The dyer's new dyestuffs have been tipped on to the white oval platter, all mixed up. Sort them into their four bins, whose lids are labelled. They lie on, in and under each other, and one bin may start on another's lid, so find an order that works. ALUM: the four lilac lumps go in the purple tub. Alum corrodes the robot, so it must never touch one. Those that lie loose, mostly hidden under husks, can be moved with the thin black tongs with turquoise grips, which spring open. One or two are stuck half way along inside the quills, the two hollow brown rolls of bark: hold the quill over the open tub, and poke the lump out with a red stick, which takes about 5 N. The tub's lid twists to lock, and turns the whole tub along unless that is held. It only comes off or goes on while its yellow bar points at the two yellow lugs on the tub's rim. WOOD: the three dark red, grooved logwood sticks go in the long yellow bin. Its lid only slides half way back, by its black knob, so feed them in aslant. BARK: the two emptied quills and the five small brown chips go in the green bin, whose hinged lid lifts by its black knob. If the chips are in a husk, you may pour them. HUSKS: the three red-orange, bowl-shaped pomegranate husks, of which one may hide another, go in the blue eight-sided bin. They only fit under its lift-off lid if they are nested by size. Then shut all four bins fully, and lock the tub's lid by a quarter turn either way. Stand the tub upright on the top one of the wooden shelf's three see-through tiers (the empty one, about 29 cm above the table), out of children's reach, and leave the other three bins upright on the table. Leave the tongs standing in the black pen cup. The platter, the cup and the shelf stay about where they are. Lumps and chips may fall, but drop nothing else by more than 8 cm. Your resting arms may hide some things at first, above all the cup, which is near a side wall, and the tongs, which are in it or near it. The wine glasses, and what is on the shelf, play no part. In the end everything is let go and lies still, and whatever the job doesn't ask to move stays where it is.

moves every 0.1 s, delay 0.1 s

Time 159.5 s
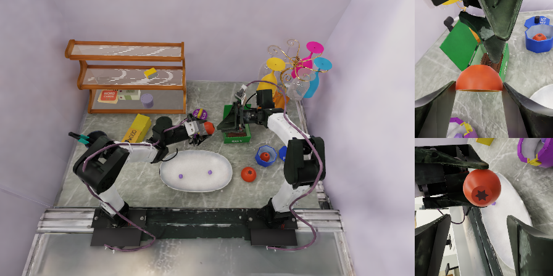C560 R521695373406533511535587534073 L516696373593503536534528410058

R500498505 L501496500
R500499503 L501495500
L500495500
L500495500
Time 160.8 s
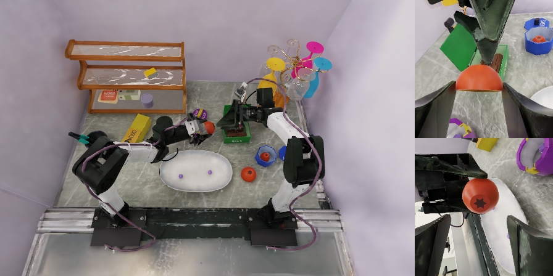C560 R518694376406531513533587536073 L516695373593503537535527410058

R473522500497502496500
R479520501497502496500
R490511501499502497500
R497504500501502498500
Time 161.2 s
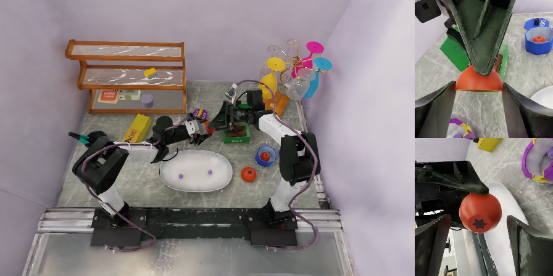C560 R511697375406531510533588535073 L516695373593503537535527410058

R500503499
R500503499
R500503499
R500503498
R500504499
R500503499
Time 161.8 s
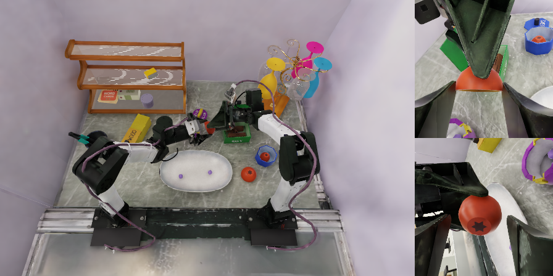C560 R511697375406531510533588535073 L516695373593503537535527410058

R500502499
hold
R499498499
R499496499
